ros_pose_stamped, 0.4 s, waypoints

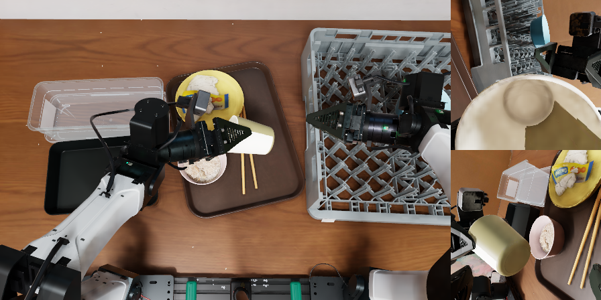R 331 -144 207, 26 91 -33, 27 -39 -88, 83. L 303 13 199, 27 -93 -25, -18 -31 93, 73. Camera 62 37 789, 34 0 -94, 1 -100 0
right_pose: {position: {x: 0.3314, y: -0.1443, z: 0.2074}, orientation: {x: -0.814, y: -0.040, z: -0.187, w: 0.549}}
right_gripper: {position: 0.0834}
left_pose: {position: {x: 0.3030, y: 0.0128, z: 0.1985}, orientation: {x: 0.791, y: 0.010, z: 0.166, w: 0.588}}
left_gripper: {position: 0.0729}

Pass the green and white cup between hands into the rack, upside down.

right_pose: {position: {x: 0.3091, y: -0.1004, z: 0.2274}, orientation: {x: -0.743, y: 0.064, z: -0.130, w: 0.654}}
right_gripper: {position: 0.0902}
left_pose: {position: {x: 0.2969, y: 0.0307, z: 0.2205}, orientation: {x: 0.738, y: 0.091, z: 0.128, w: 0.657}}
left_gripper: {position: 0.0327}
